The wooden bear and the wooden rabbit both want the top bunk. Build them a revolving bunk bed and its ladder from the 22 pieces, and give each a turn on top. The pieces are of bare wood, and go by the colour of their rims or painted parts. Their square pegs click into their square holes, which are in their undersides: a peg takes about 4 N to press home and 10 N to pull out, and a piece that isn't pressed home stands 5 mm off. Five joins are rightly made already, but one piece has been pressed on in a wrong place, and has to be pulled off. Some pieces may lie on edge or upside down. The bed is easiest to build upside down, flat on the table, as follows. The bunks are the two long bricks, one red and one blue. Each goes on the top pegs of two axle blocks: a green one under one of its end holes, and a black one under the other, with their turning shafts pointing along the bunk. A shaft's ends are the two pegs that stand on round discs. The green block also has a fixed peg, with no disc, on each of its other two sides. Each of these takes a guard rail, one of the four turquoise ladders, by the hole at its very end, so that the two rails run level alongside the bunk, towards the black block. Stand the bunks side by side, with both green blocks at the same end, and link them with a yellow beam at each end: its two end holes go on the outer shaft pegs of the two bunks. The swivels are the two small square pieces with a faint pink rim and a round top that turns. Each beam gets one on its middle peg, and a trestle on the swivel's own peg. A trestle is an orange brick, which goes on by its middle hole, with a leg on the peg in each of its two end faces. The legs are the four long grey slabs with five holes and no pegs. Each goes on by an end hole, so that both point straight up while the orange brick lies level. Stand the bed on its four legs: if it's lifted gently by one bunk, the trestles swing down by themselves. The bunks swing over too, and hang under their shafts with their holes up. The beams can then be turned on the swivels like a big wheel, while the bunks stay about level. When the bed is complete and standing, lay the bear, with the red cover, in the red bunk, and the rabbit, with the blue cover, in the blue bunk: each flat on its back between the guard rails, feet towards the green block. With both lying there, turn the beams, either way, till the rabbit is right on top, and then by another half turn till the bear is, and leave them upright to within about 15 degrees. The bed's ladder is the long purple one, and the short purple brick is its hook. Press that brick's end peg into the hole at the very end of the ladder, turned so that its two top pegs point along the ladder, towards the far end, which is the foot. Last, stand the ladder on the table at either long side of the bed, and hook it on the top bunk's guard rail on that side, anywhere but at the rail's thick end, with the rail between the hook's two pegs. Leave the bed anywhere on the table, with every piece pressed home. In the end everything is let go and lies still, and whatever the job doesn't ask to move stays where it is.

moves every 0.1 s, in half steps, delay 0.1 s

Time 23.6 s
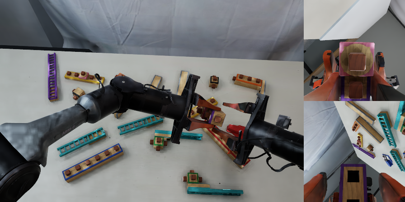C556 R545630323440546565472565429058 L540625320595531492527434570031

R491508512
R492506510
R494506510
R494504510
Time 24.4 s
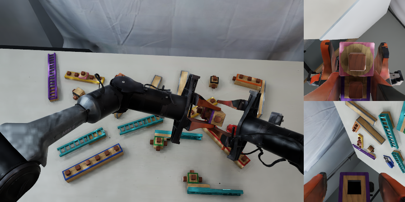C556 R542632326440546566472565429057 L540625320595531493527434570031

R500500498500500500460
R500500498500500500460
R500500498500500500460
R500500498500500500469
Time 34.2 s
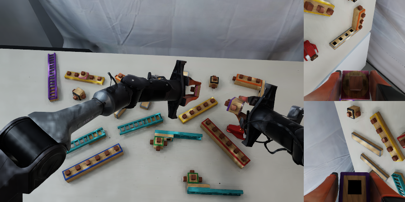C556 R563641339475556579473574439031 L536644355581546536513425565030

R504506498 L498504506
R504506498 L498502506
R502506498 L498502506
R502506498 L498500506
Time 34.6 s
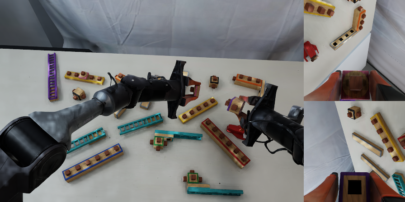C556 R564641340475556579473575439031 L535645356581546536513426566030

R502504498 L500498502
R500504498 L502494500
R500504498 L502494498
L502496500
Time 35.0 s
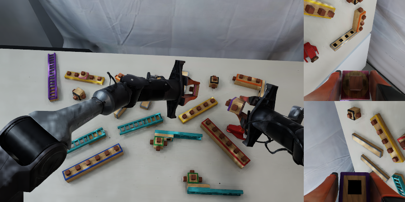C556 R564641339475556579473574439031 L535645356581546536513426566030

hold
hold
hold
hold
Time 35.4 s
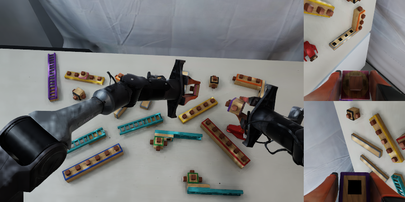C556 R564641339475556579473574438031 L535644356581546536512426566030

L514482497512512503490
L530464497524524507490
L542450492541538514490
L546446490549546520490
L540460492555548527490
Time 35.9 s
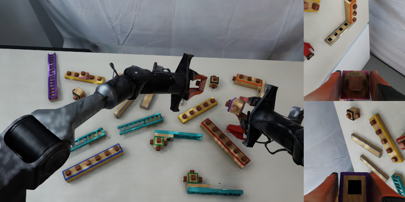C556 R564641339475556579473574438031 L540638357585543531523418552030

L532472493560546533490
L522492499562542537490
L516504505564538539490
L511518514566536541490
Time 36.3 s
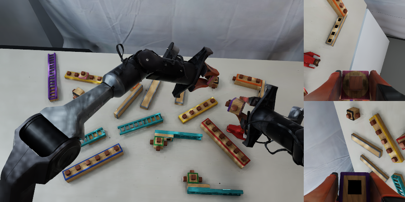C556 R564641339475556579473574438031 L545632356584548523546412516030

L507526522566534543490
L503540528568534543490
L501550530568534543490
L503564530566534543490
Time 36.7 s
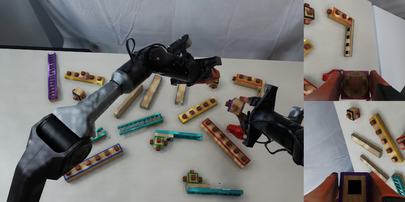C556 R564641339475556579473574438031 L546638361576559527565429471030

L505574530566536541490
L507588528566540541490
L509598528566542539490
L507610522562542537490
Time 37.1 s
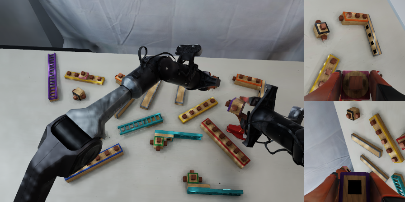C556 R564641339475556579473574438031 L546650364569565530568455441030

L503620516558542537490
L500610510550536532490
L500594504541530526490
L502568502531520517490
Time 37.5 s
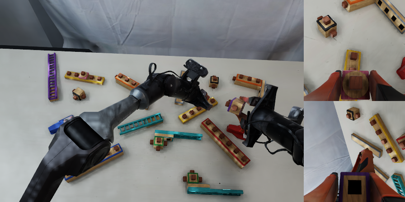C556 R564641339475556579473574438031 L545670365564570533556487418030

L508550500520512509490
L510534498512506503490
L512528495508502500490
L508516498
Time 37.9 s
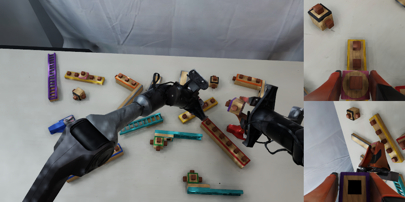C556 R564641339475556579473574438031 L545679365562571534550498413030

L506508500
L504502500
L504500500
L504500500
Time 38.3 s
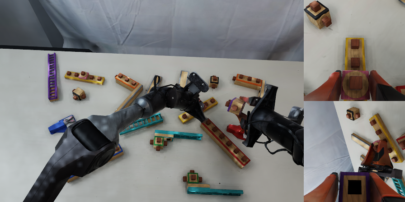C556 R564641339475556579473574438031 L546681365562570534550499413030

L504498500
L504498500
hold
hold
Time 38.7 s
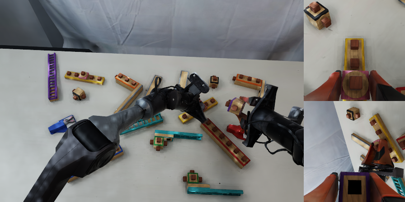C556 R564641339475556579473574438031 L546681365562570536550500413030

hold
hold
L500500502500498502490
L500502502500496506490
L500504502500496506490
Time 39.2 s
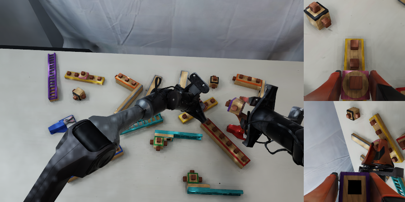C556 R564641339475556579473574438031 L546681365562570536550500414030

L500506502
L500510500
L500510500
L500506500
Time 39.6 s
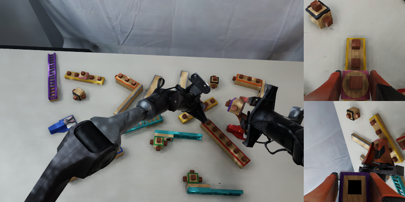C556 R564641339475556579473574438031 L546682365560571537552501414030

hold
L500502500
L500504500
L500506500
L500508500
L500506500
